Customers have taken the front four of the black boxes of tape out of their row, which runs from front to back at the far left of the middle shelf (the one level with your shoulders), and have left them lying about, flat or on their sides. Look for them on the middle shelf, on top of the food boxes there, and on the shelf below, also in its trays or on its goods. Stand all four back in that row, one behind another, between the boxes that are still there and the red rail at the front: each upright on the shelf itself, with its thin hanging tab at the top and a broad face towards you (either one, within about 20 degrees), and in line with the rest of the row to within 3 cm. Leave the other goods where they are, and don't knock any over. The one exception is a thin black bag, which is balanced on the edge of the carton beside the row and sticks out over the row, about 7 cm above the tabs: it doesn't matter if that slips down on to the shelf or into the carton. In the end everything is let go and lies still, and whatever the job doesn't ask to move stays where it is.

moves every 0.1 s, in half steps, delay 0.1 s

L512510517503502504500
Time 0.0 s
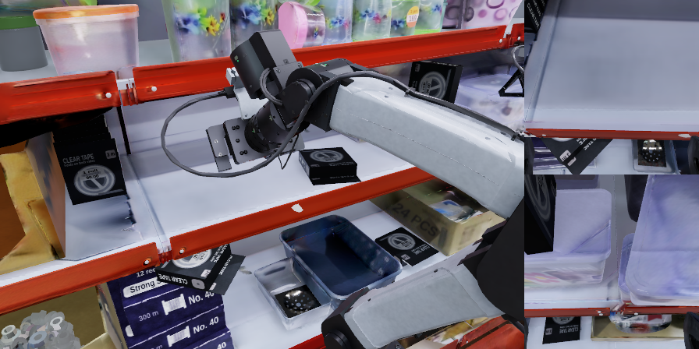C528 R649562473464555575590499544098 L489564395463558573589498546099

L523518534505504507500
L545534553507506508500
L558542562507508508500
L571550573505508509500
L575554579503506508500
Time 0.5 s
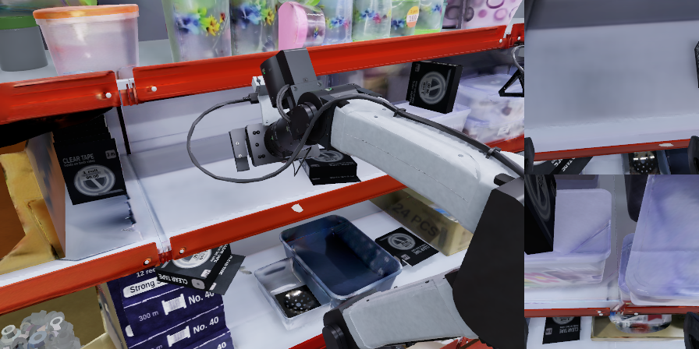C528 R649562473464555575590499544098 L501571409470552580594502534099

L577550587500502509500
L576552591496500509500
L574546595493498510500
L573540596492496512500
L575528602496496513500
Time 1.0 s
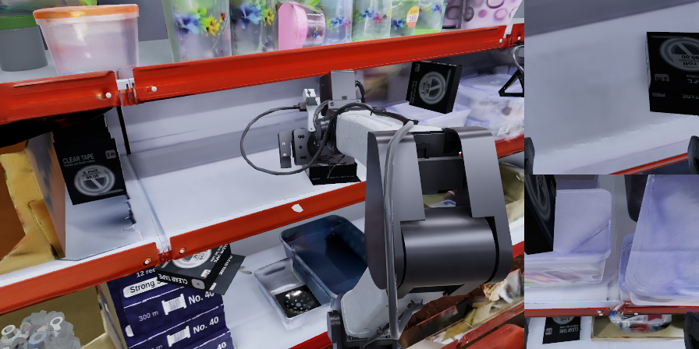C528 R649562473464555575590499544098 L522584429476555580597511522099

L576502611504498515500
L576494618508500515500
L575500620508502515500
L566508615505504513500
L556512612503508513500
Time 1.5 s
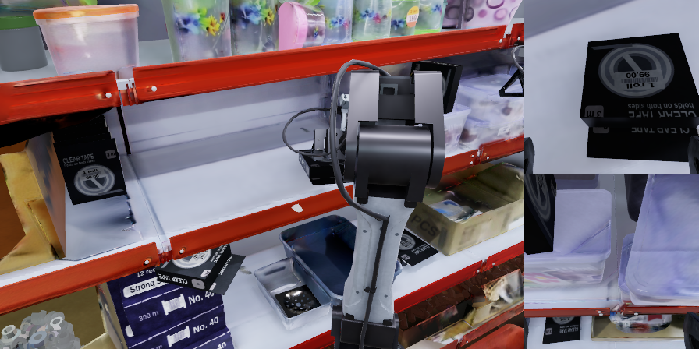C528 R649562473464555575590499544098 L540592453475555580597521516099

L537508605504510511500
L525506597505510509500
L516496566504508506500
L512486539505506503500
L510478521506504501500
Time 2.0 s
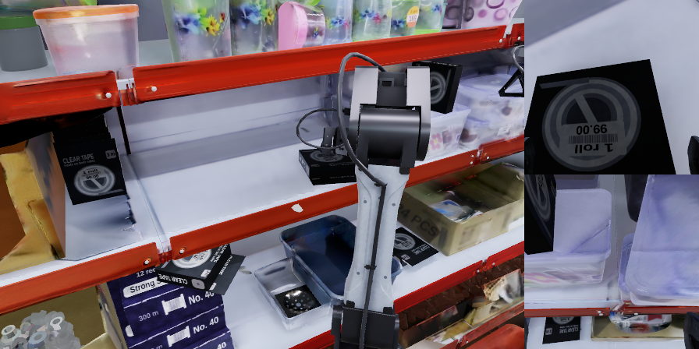C528 R649562473464555575590499544098 L544598467476556579596526511099

L507476517507504499500
L507480517507504499500
L508480515505504498500
L507484512
L505492507
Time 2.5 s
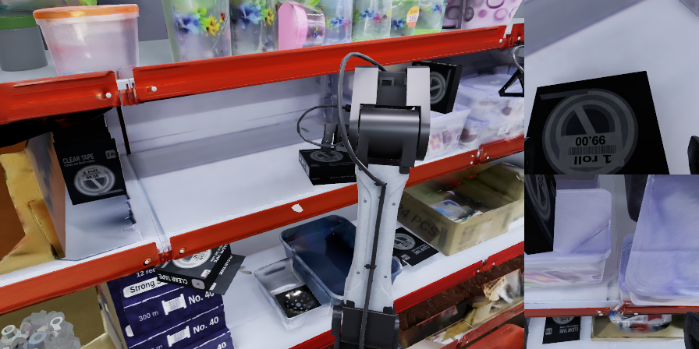C528 R649562473464555575590499544098 L545594469477553581596526510099

L501502503
L500506500
hold
hold
hold
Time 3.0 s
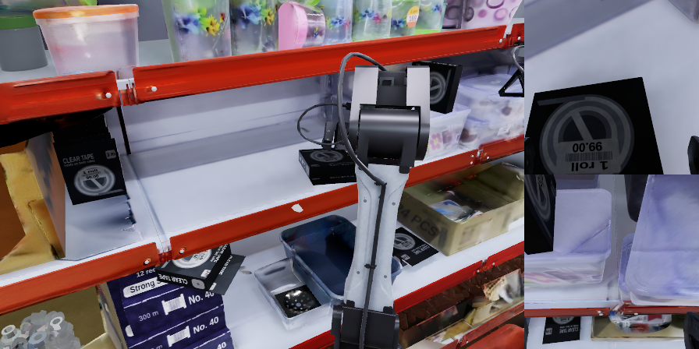C528 R649562473464555575590499544098 L546595469478554581596526509099

L497508505
L496516512503498499500
L496528518
L491536518
L485540513
L479540510
L474532503495498502500
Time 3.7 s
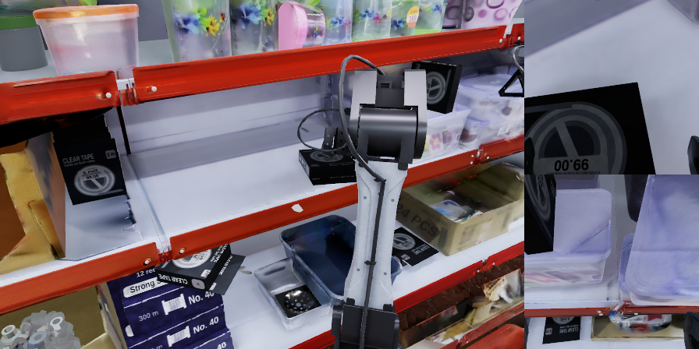C528 R649562473464555575590499544098 L546599474478552583596524510099

L470530497495498502500
L470524494
L470524492
L475534488495498502500
L480540486495500502500
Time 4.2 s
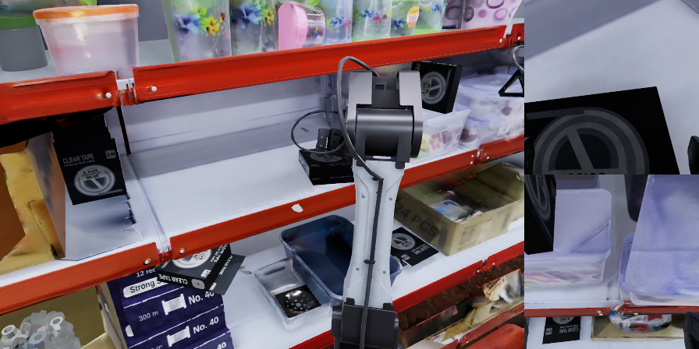C528 R649562473464555575590499544098 L542600475478551583596525511099

L483548485493500501500
L486552484490498502500
L487546485490498502500
L488538488492498503500
L488530488
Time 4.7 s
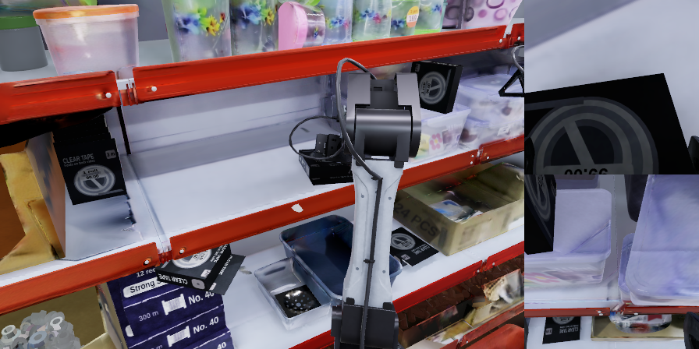C528 R649562473464555575590499544098 L541604475478552583596525510099

L488528488
L489528486493498501500
L489528486493498501500
L490522488
L489520490
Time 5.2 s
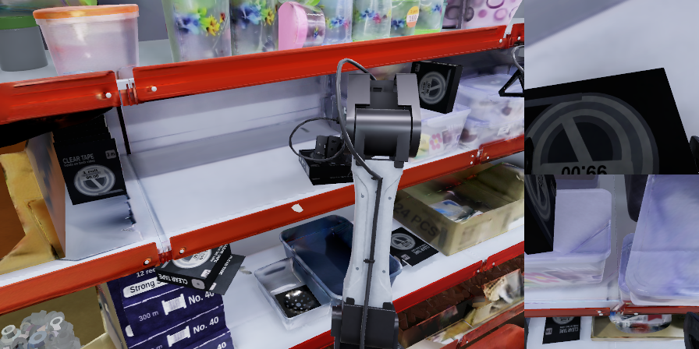C528 R649562473464555575590499544098 L541605474478552583596526510099

L491518491
L491516491
L493516492
L493514492
L493514492
L493514492
L494512495
L494512495
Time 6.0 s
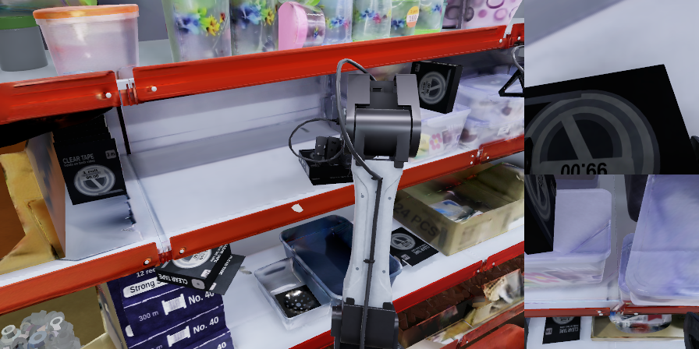C528 R649562473464555575590499544098 L541605474478552583596526509099

L494512495
L494512495
L494512495
L494512495
L494512495
L494512495
L494512495
L494512495
L494502495500500478495
L494494495504502455495
L487482496509500437495
L479474497510498427495
L473474496510498427495
L471476495509498428495
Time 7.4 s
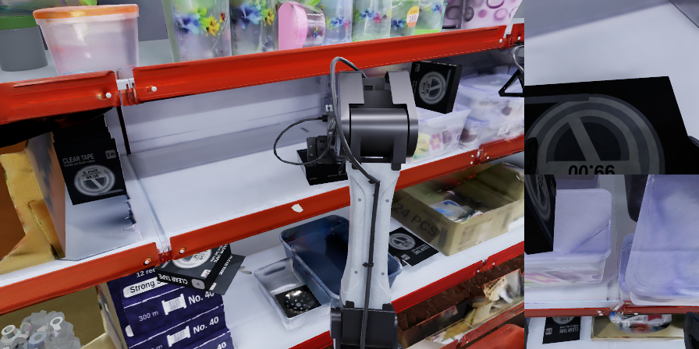C528 R649562473464555575590499544098 L537600473496551586599493509091

L474480494505498436495
L476484495505498440495
L476488495505496445495
L473492496503496448495
L471494495501496449495
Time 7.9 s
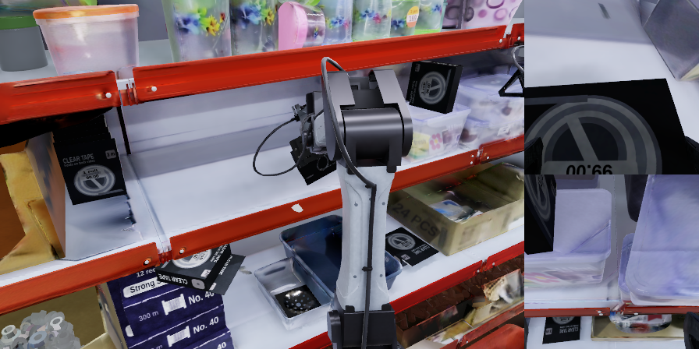C528 R649562473464555575590499544098 L531594473513542590590456507085

L470496497501496449495
L469500496502496450495
L467502495502496452495
L467506495500496451500
L468508497499496453500
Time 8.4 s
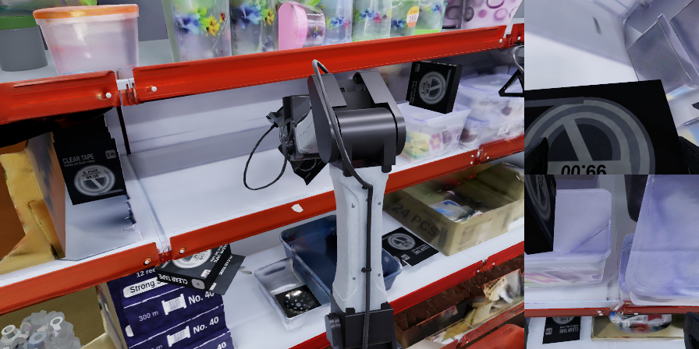C528 R649562473464555575590499544098 L524590471524531592570429505079

L469512500499496453500
L470512501501498453500
L469520500500498455500
L469524500496496458500
L483526503495498471500
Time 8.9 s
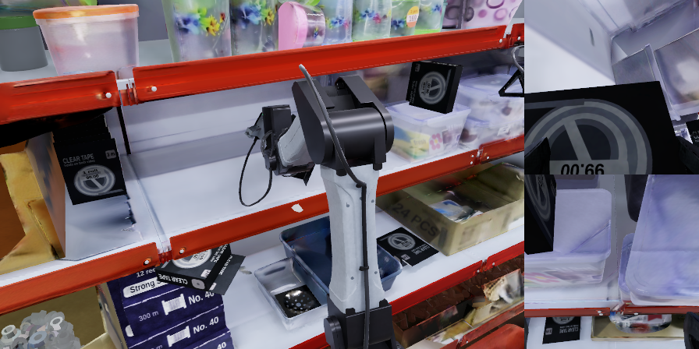C528 R649562473464555575590499544098 L516589470528519594545411504079

L498524504495500484500
L508522506496502494500
L510522507
L509520509
L509520509
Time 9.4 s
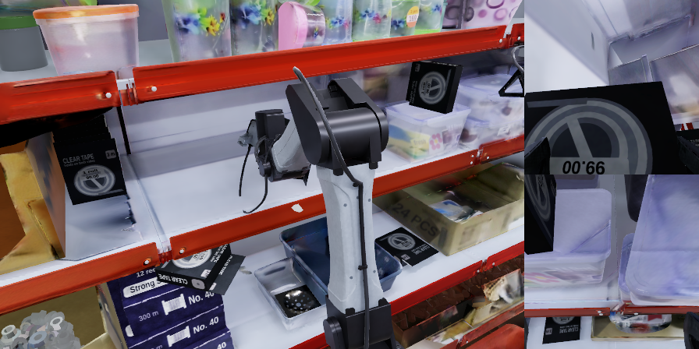C528 R649562473464555575590499544098 L514589470529517594537407505079

L509520509
L508518506
L508518506
L508518506
L508518506
L508518506
L508518506
L508518506
L508518506
L508518506
L504518506494502508506
L500520504494502513506
L496512504496502518500
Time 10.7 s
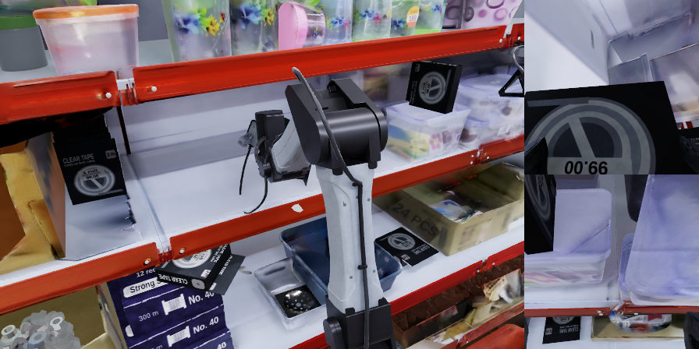C528 R649562473464555575590499544098 L515590470529518594538408506085

L490508502497502521500
L484504501497500521500
L479504498497498523500
L477502497498496521500
L477498497498496521500
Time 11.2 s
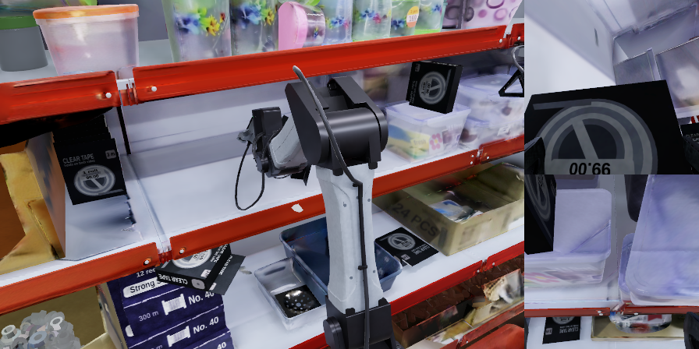C528 R649562473464555575590499544098 L513590470530521593545411506085

L481494497497498519500
L485488499498498517500
L490480502501498516500
L495472502502500514500
L495466502503498513500
